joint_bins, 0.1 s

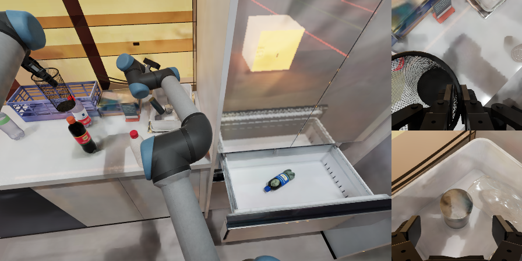R joints -163 -24 25 -112 -124 56, 905 27 457, 45 -45 -78, -70 -71 0, 70. L joints -176 -80 70 -93 -103 47, 606 369 715, 22 -22 -95, -71 -71 -1, 7. Camera -8 -58 1094, 66 -8 -75, -12 -99 0

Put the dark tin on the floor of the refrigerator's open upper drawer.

126 133 126 125 129 126 210 128 128 128 128 128 128 0
